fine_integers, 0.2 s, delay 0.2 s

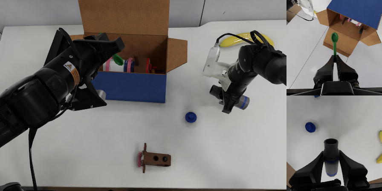R 315 -220 92, 2 9 -100, 94 -35 -2, 40. L 310 92 388, 81 -29 -51, 3 88 -47, 7. Camera -11 -21 851, 40 5 -92, 1 -100 -5
31496,-22041,9170,-25301,-17529,-965,4007,30987,9194,38799,-2379,21356,-5460,687

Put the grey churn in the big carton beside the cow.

28222,-18196,12806,-24443,-16021,-2408,2922,30969,9181,38792,-2386,21365,-5468,0
